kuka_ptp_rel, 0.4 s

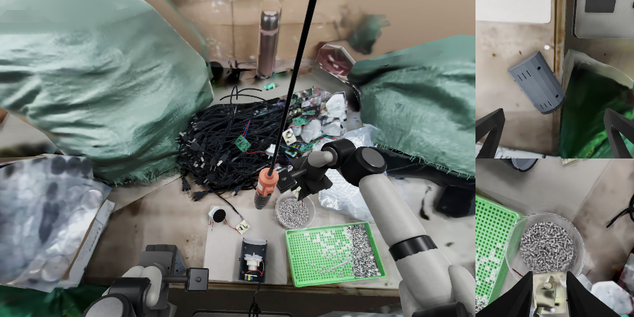R joints -51 20 -37 -55 -21 -14 -95, 535 -138 130, -27 21 -94, 86 48 -14, 29. L joints -55 73 -74 -141 -6 58 -58, 309 184 153, 1 1 -100, -100 -2 -1, 89. Camera 296 8 788, 46 3 -89, 3 -100 -2

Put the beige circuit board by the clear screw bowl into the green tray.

R: PTP_REL {A1 -3.00, A2 4.33, A3 -8.70, A4 -0.18, A5 5.92, A6 -3.90, A7 4.01}
R: GRIP(23.4)
